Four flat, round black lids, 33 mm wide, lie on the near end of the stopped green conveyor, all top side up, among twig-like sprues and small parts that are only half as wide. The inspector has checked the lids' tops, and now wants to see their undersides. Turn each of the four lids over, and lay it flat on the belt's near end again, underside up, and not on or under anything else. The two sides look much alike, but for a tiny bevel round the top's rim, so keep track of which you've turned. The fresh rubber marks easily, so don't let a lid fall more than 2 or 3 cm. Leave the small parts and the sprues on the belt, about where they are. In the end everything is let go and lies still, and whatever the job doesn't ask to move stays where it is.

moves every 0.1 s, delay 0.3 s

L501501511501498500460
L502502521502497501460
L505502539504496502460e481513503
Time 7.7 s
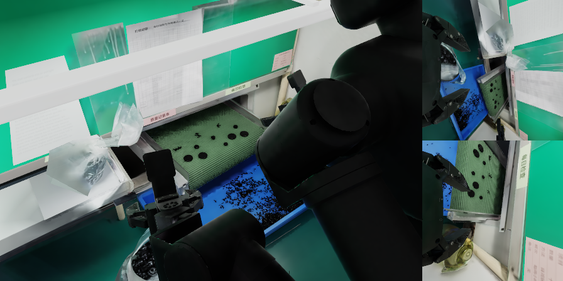C540 R550677492445559559573499569103e636637389 L469645368476560577595498531104e548604265

L506505550505494502461e474519506
L512509562506495502476
L513512569507493502485
L514516572507492502495
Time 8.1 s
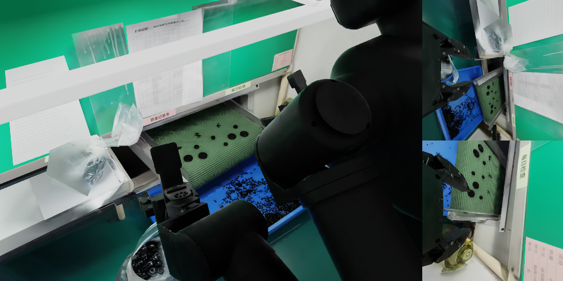C540 R550677492445559559573499569103e636637389 L469648383466556576591500541052e544612270

L515517572508493502500e478537540
L514520571508493502500e480533542
L513525569506493503500
L511528568506492504500
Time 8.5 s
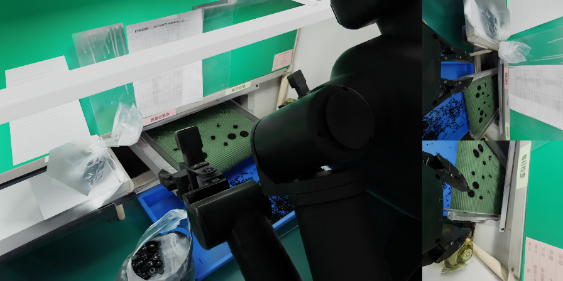C540 R550677492445559559573499569103e636637389 L473656409454547575585499553043e538625284

L510529568507491503500e494525558
L507534564506491503500e490520559
L502535562505492504500
L499532550504493504500
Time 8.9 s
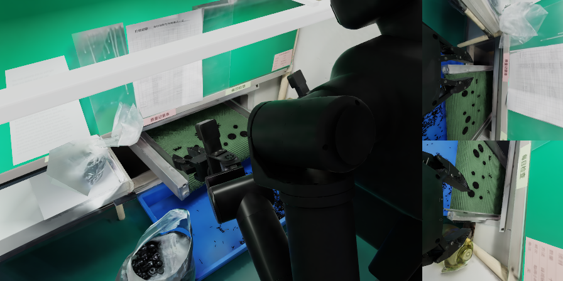C540 R550677492445559559573499569103e636637389 L477668433441538571577499564043e535635304

L497528540503494503500e488505549
L495521526502496502500e481503533
L495512519
L495505509
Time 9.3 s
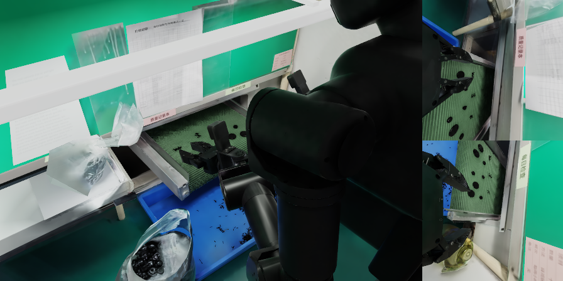C540 R550677492445559559573499569103e636637389 L477681451433532567570499571043e533639322

L498501504
L501499502
hold
hold
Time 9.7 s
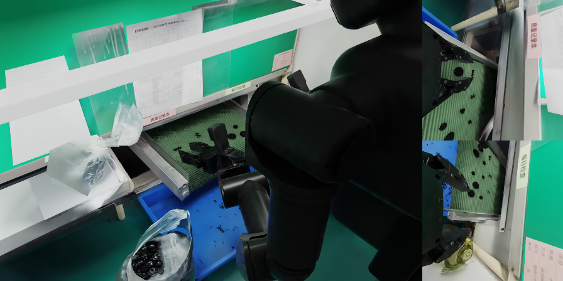C540 R550677492445559559573499569103e636637389 L475683454432531566570499572043e530639328

L503507501
L505514501
L504518501
L502515501e484500507
L500511501e479500506
L497507501
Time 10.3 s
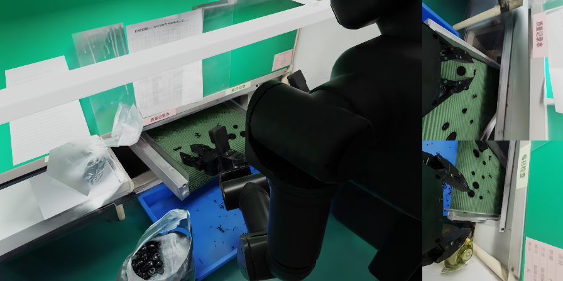C540 R550677492445559559573499569103e636637389 L476687454432531566570499572043e529639330

L498504501500500502476
L499503500500499501476e485499503
L500503499499499500482e481499501
L500502500498501501489
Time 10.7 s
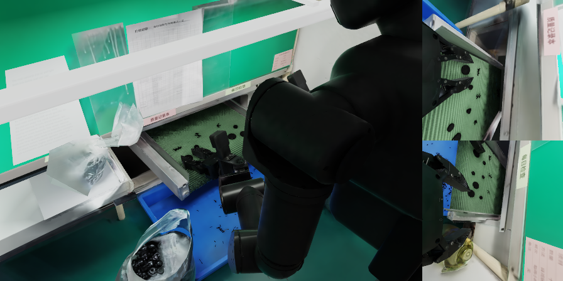C540 R550677492445559559573499569103e636637389 L476690454431530566569498572035e524639331

L499497499499501500489
L499492498499500500489
L499486498e481498494
L499484499e478497495
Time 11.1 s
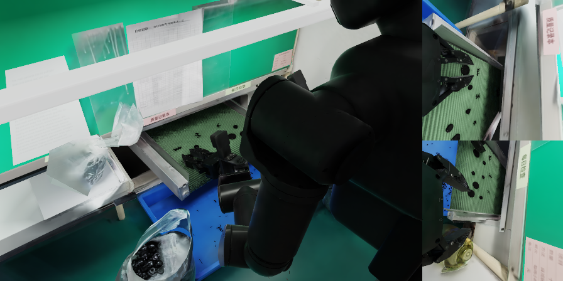C540 R550677492445559559573499569103e636637389 L477690455432531566569499572031e520639332

L499488502
L499494501
hold
hold
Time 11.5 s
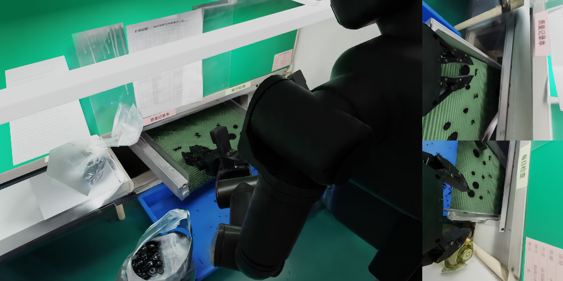C540 R550677492445559559573499569103e636637389 L476685454431531566569499572031e516638330

hold
hold
hold
hold
hold
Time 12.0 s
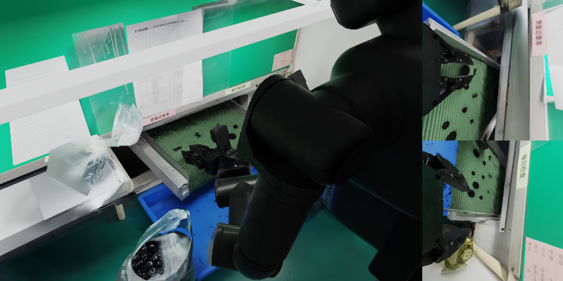C540 R550677492445559559573499569103e636637389 L476685454431531566569499572031e515638330

hold
L501498501508500488490
L503496502516499477490
L507497503522496463490
L515501506526494451490
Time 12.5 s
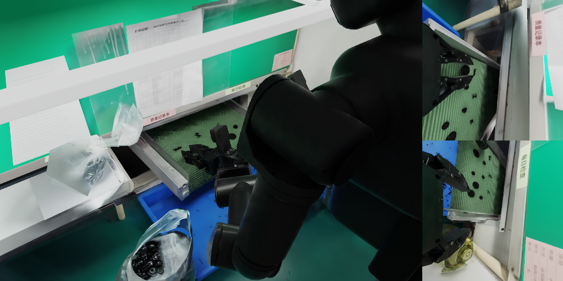C540 R550677492445559559573499569103e636637389 L477685455434533567569491572031e516638329

L518498509525490447490
L517500508520488446490e514501499
L517498511516486446490e512501506
L514497511512485448490
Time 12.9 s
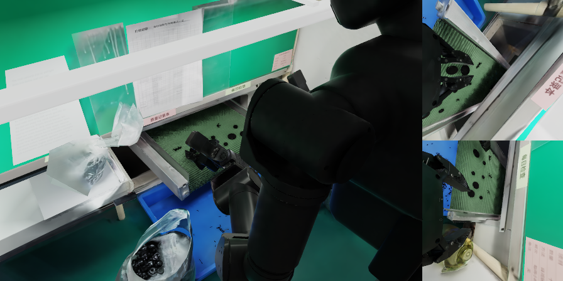C540 R550677492445559559573499569103e636637389 L482685458454546576536432564031e521639326

L516497513508482449490
L516500512504479449490
L517499514500477450490e486497530
L516497515496477453490e474494534
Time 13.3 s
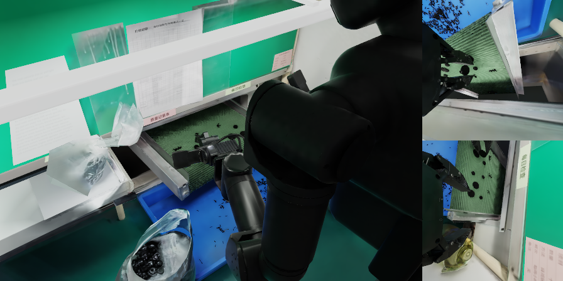C540 R550677492445559559573499569103e636637389 L490686461482563576452427549031e525639332

L513495516494478460490
L509495515492478465490
L505499511493483475490
L498499509495489486490
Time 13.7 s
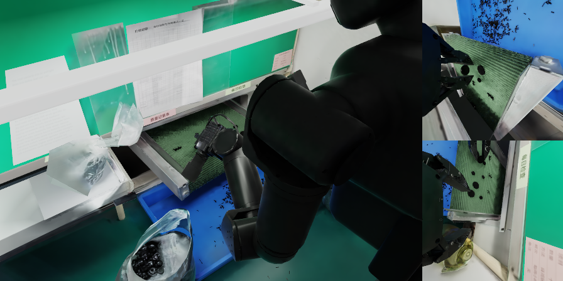C540 R550677492445559559573499569103e636637389 L496688464501573568408474530031e522637342

L496504504498494494490
L496506502
L500507500e490499497
L502507498e488499497
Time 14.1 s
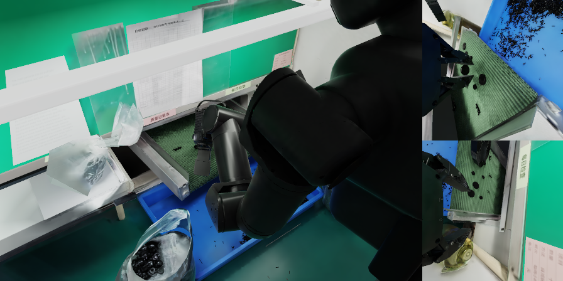C540 R550677492445559559573499569103e636637389 L498689467509577563401500513031e516634351

L496504498499500501514
L497502500500500500512
L499502500500500500509
L499502499
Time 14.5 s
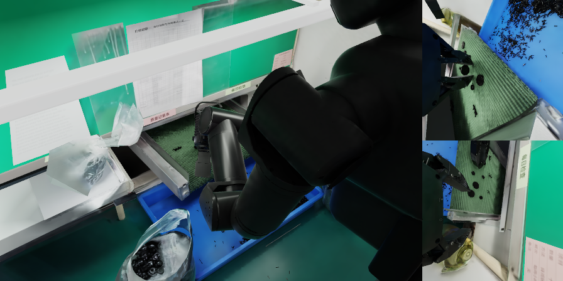C540 R550677492445559559573499569103e636637389 L498691467509577563401501513036e513634351

L499502499
L499502499
L499502499
hold
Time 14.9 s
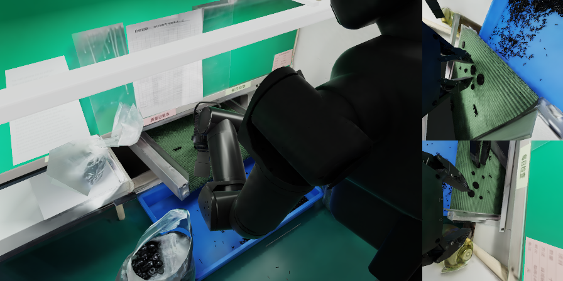C540 R550677492445559559573499569103e636637389 L498691467509577563401501513041e513634351

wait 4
L499494500501503503500
L499489500502506507500
L500486500506513516500
L500487499508520522500
L498493492508526532500
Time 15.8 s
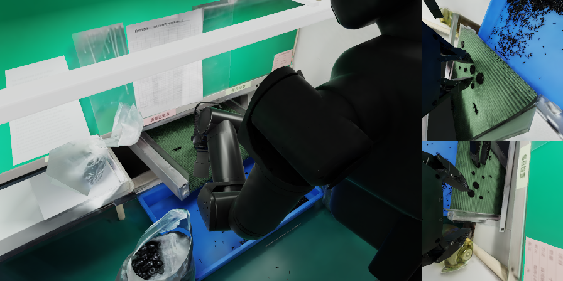C540 R550677492445559559573499569103e636637389 L497690467508577564401496517041e510634348

L495493489510529541500
L496496487508529545500
L496499486505528546500
L496496490503526548500
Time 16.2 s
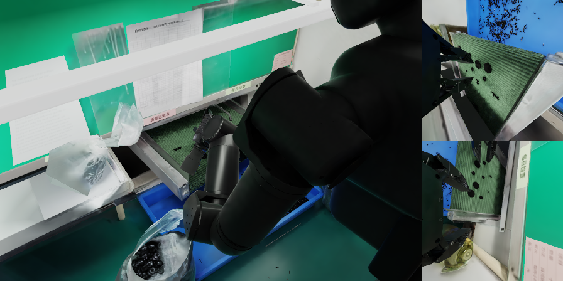C540 R550677492445559559573499569103e636637389 L496683467499567574424451543041e500633338

L495495491502525549500
L497497492499523550500
L494500491497520552500e489493501
L495501493495518552500e496497504
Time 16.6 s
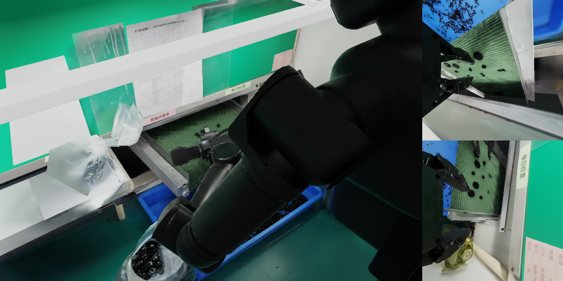C540 R550677492445559559573499569103e636637389 L493681462483554583502416555041e488628330

L495505491492515552500
L494505492490512551500
L494504494489511549500
L496505499491508539500
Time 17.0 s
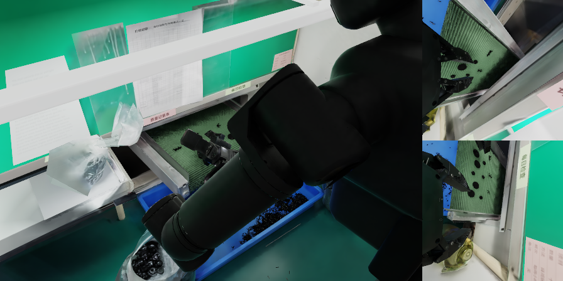C540 R550677492445559559573499569103e636637389 L491681459467540585570450551041e484625332

L498507502492505529500e506503510
L502504503496502514500e507505504
L502501501
hold
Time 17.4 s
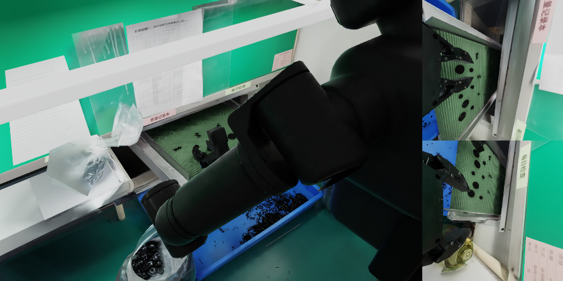C540 R550677492445559559573499569103e636637389 L489684458458531585589497546041e482623336

hold
hold
hold
hold
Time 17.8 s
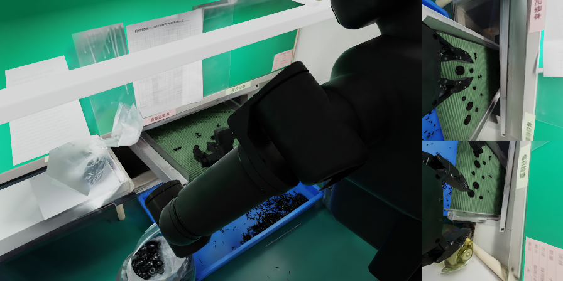C540 R550677492445559559573499569103e636637389 L490684458456531585589499546041e484625337

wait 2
L500506500
L500512500
L501515500
L502513500
L502510500
L502508500
L501505500500501501478
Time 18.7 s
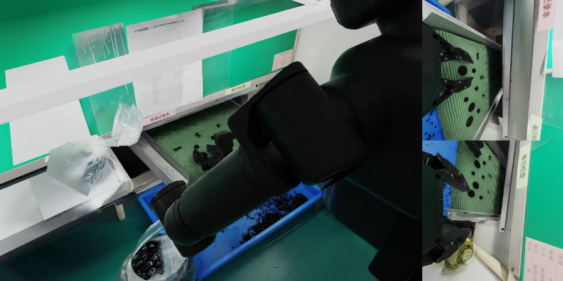C540 R550677492445559559573499569103e636637389 L489689458456531584589499546041e487626338

L501503500500501501478
L501502500499500500483
L501502500499500499489
L501497500499500499489
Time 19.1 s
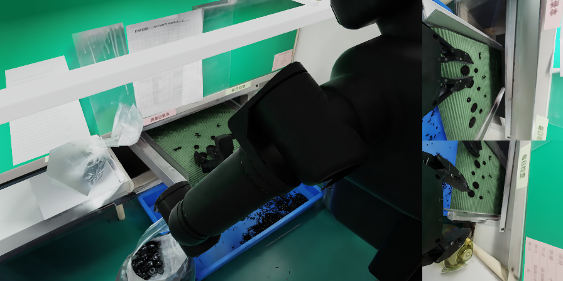C540 R550677492445559559573499569103e636637389 L489690458456530585589499546031e488627338

L501492499500501500489
L500486499
L498483500
L498488501
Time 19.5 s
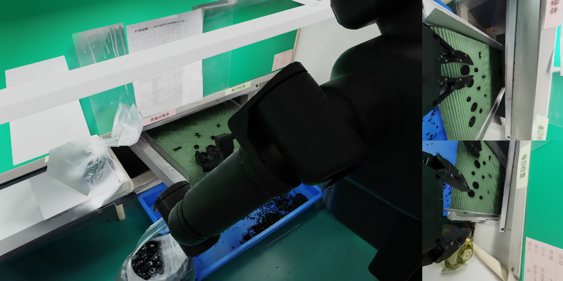C540 R550677492445559559573499569103e636637389 L491689458457531585589499546031e487626338

L498494501
L498499500
L498499500
L498499500
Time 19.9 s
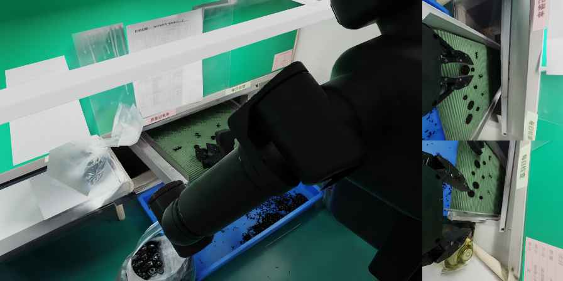C540 R550677492445559559573499569103e636637389 L490686458457530585589499545031e485625337

L498499500
hold
hold
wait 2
L500498500503498488490
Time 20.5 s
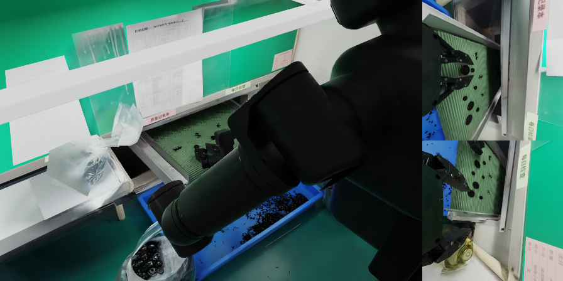C540 R550677492445559559573499569103e636637389 L490685458457530585589499546031e485625336

L501496500506496477490
L500496499509492464490
L501499498511490455490
L501499497510486451490e515511474
L501501496508484449490e517512474
L502500497507482449490
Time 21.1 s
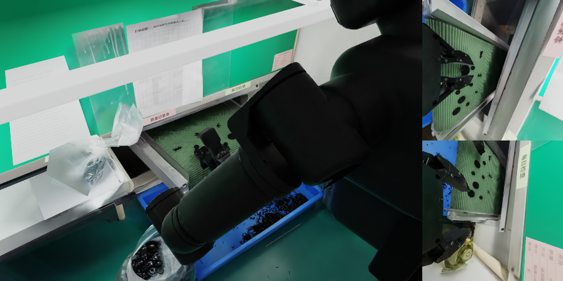C540 R550677492445559559573499569103e636637389 L490684459468542585566446552031e486627330

L503500498505481450490
L503499500503478451490
L501499500501477452490e531515497
L503500500499475454490e539518505
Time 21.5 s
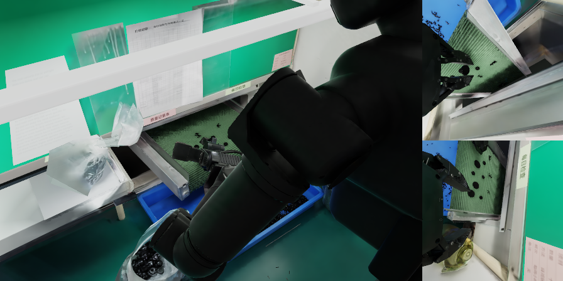C540 R550677492445559559573499569103e636637389 L490685457482556581497417556031e493631324

L501502499497473454490
L504502501495471455490
L501500502494470457490
L505499505495472463490
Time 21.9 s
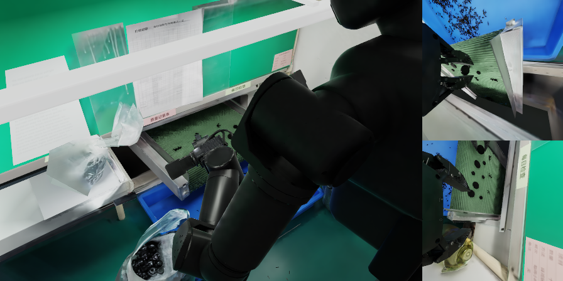C540 R550677492445559559573499569103e636637389 L490686457493566575436439548031e503635327

L501500505494474469490
L503503504495481478490e507496529
L502502505497487485490e498496519
L498505502498494494490
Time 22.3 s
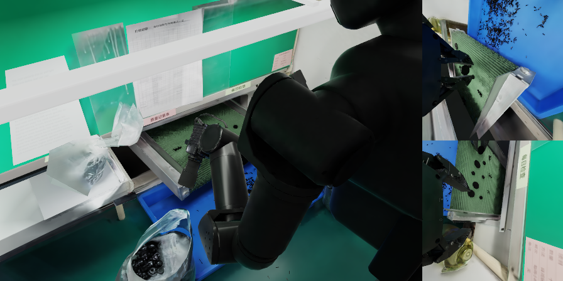C540 R550677492445559559573499569103e636637389 L490688456502576565402488517031e514637337

L498507502
L501507501
L501506499e491499497
L501505499500500499514e490499496
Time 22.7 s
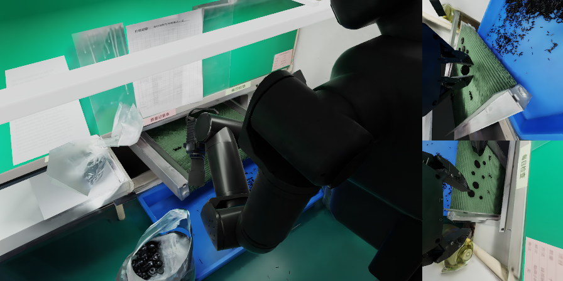C540 R550677492445559559573499569103e636637389 L490689457504577564400500507031e515636343

L496503498499500501512
L498501500500500501509
hold
L500502499
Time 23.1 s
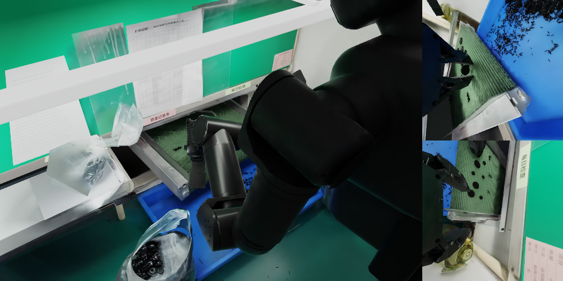C540 R550677492445559559573499569103e636637389 L491691457505577564400501507039e513636343

L500502498
L500502499
hold
hold
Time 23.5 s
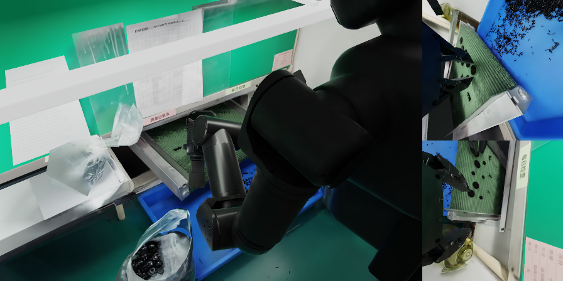C540 R550677492445559559573499569103e636637389 L491691457505577564400501507041e513636343

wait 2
L500495500501503503500
L500489500502507506500
L503487504505517515500
L506488507507524523500
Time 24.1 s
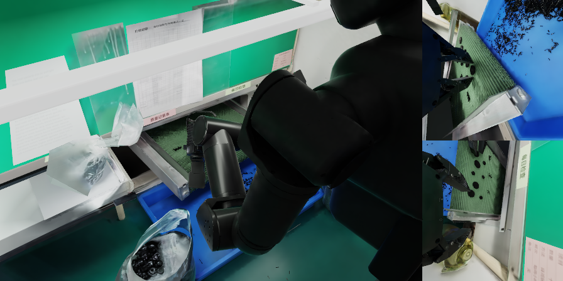C540 R550677492445559559573499569103e636637389 L491691457504577564400499508041e511636341

L514491511508532533500
L518492516510537541500
L520493518510538545500
L518496516509536546500
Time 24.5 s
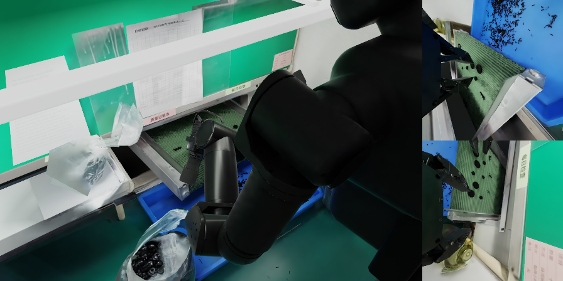C540 R550677492445559559573499569103e636637389 L494685461503571571413467536041e503634336

L519496519508534547500
L518496520508532549500
L519496522508530550500e490491520
L518497522508528551500e496493523
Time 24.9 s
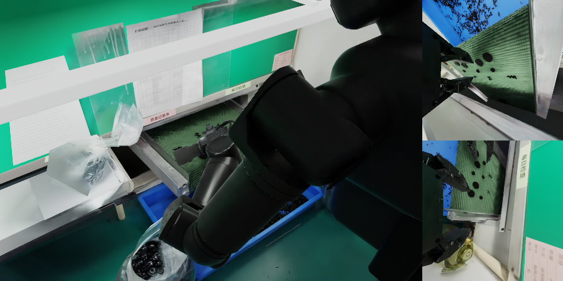C540 R550677492445559559573499569103e636637389 L504682470499557582490418557041e491629335

L521500522507525552500
L523499523507524553500
L522500523505521551500
L519501523504518550500
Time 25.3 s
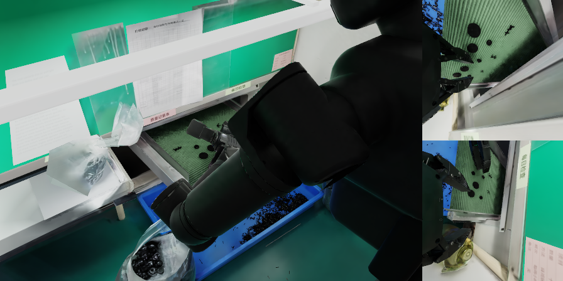C540 R550677492445559559573499569103e636637389 L511681477494545589560431539041e488625343

L511503515504514540500e511498521
L504505508503510530500e510501510
L498507501501503515500
L501503501500500504500
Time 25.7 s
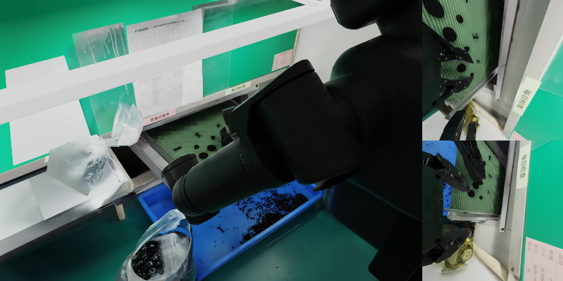C540 R550677492445559559573499569103e636637389 L518683484492532594599491512041e490623354

L502498501
hold
hold
hold
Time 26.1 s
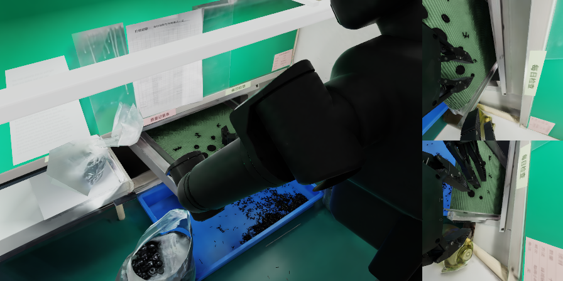C540 R550677492445559559573499569103e636637389 L518684484490531595599500510041e492624355

hold
L499505500
L498512500
L499516499
L501515499
L501511500
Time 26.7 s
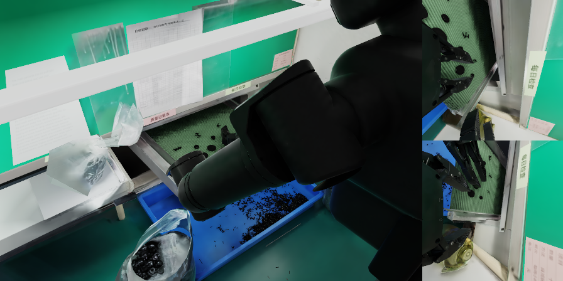C540 R550677492445559559573499569103e636637389 L517687484490531595599499511041e494624356

L501509500
L501504500500500500478
L501503500500500500478
L501503500500501500483
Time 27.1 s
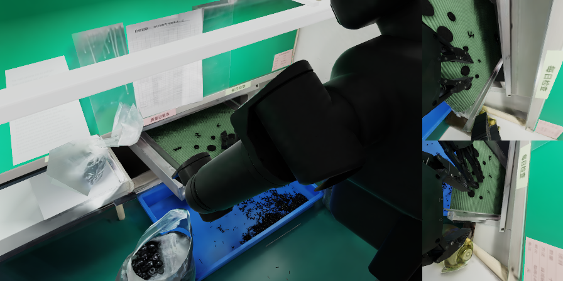C540 R550677492445559559573499569103e636637389 L517690484490530595599499511039e496626356

L501502499499501500489
L501497499499500500489
L500492499499500500489
L499487500
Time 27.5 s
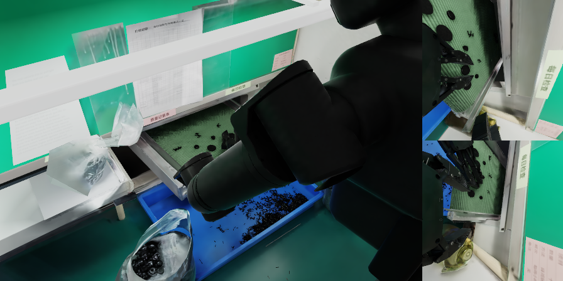C540 R550677492445559559573499569103e636637389 L518690484491530595600499510031e496626356

L497483501
L498489501
L498495501e499501496
L498499500e502503496
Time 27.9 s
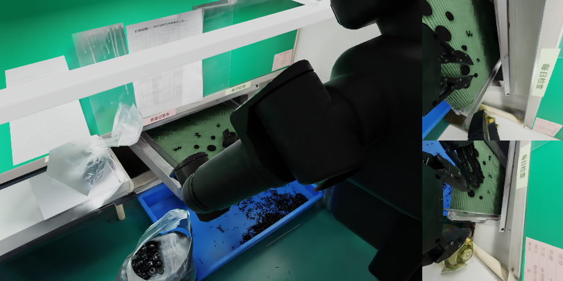C540 R550677492445559559573499569103e636637389 L518686484491531595600499510031e494625355

hold
hold
hold
hold
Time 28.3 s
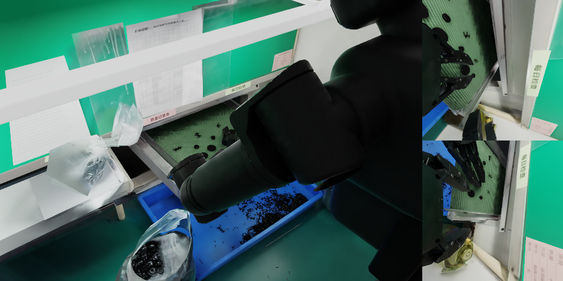C540 R550677492445559559573499569103e636637389 L518686484491531595599499510031e493625354

hold
L500497500500498488490
L500495500499495476490
L498497499496491463490
L500498499495489453490
L499498499493485450490e510512482
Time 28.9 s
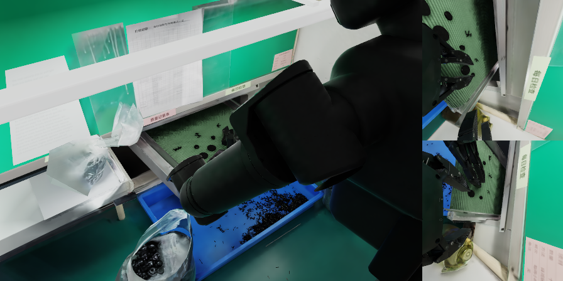C540 R550677492445559559573499569103e636637389 L518684484493533594598483513031e493626352

L499500498491484449490e514513484
L501499499491481449490
L501500500489480450490
L504501500487479451490
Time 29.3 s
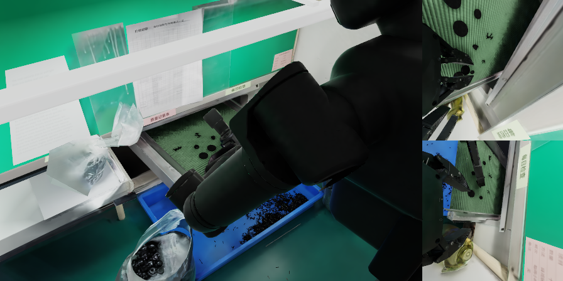C540 R550677492445559559573499569103e636637389 L517684484504547588552423538031e496629347

L501500501486477453490
L503500501485476455490
L504501501484475456490
L505501502483472457490
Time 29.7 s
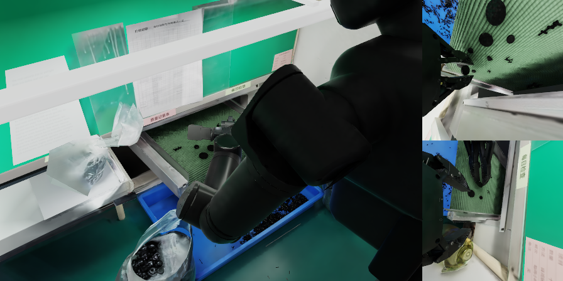C540 R550677492445559559573499569103e636637389 L516685484513559580479423560031e505632348

L505501502482471458490
L507501503484474464490e501489527
L502500504485477471490
L498499504489483482490
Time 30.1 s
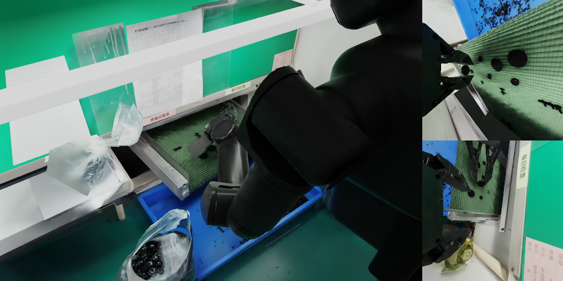C540 R550677492445559559573499569103e636637389 L517687483521567571425464556031e513632353

L498500505493488488490
L500504503497495494490
L499507502
L501506500
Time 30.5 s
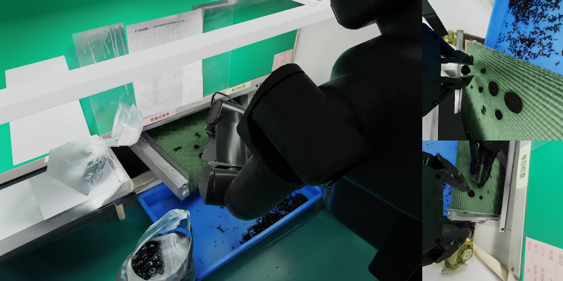C540 R550677492445559559573499569103e636637389 L517689483525572565407499536031e512629361

L502505500
L503503501500500499514
L503503500499500499512
L502501501500500500509
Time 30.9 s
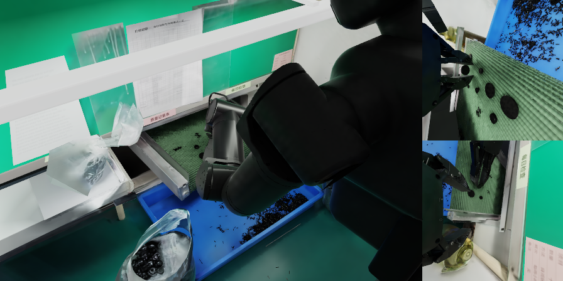C540 R550677492445559559573499569103e636637389 L516691484525572565406500535032e511628362

hold
L502500500
L502501500
L502500500
